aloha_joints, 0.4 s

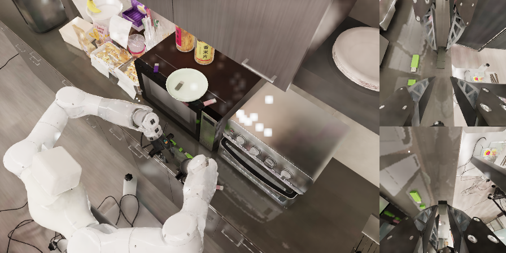R joints 25 -45 -49 -90 -116 -8 -46, 448 -125 50, 3 53 -85, -100 4 -1, 18. L joints 1 -61 10 -86 -54 41 -41, 442 -56 43, 2 -49 -87, -100 -3 0, 32. Camera 123 -486 1242, 37 35 -86, 69 -72 0
[0.023, -1.073, 0.169, -1.509, -0.947, 0.712, -0.708, 0.42, 0.444, -0.787, -0.853, -1.567, -2.020, -0.132, -0.802, 0.24]

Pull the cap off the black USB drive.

[0.028, -1.083, 0.168, -1.501, -0.951, 0.717, -0.702, 0.43, 0.377, -0.793, -0.825, -1.530, -2.072, -0.094, -0.823, 0.00]
